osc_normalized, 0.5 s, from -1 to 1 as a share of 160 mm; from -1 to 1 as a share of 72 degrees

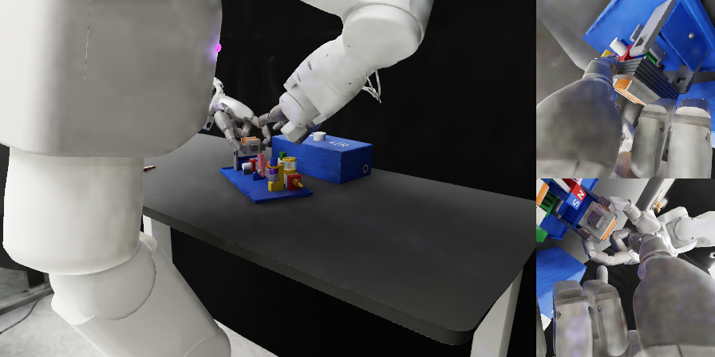R 416 6 138, -12 83 -55, -97 3 24, 46, tips -46 -72 198, -43 -127 198, -19 -80 97, 0 -82 92, 20 -87 81. L 422 80 79, -26 -51 -82, 89 -45 0, 59, tips -50 68 199, -49 137 200, -17 78 100, 1 80 93, 21 82 84. Camera -416 -699 347, 73 62 -30, 65 -76 0

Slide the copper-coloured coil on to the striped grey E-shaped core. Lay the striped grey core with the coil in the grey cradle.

[0.000, 0.000, 0.000, 0.000, 0.000, 0.000, -0.02, 0.000, 0.000, 0.000, 0.000, 0.000, 0.000, 0.000, 0.000, 0.000, 0.000, 0.000, 0.000, 0.000, 0.000, 0.000, 0.001, -0.005, -0.037, -0.001, 0.000, -0.002, 0.68, 0.000, 0.000, 0.000, 0.000, 0.000, 0.000, 0.000, 0.000, 0.000, 0.000, 0.000, 0.000, 0.000, 0.000, 0.000]
